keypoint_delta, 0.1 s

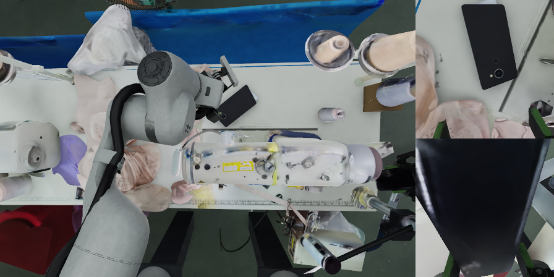R 501 739 -160, -38 87 -31, 20 -25 -95, 65. L -45 761 69, 23 97 -10, 53 -21 -82, 88. Camera 909, -6 100 -6, 100 6 0

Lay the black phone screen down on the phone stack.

R502467495503487461488507538 L480488493518492502523498504
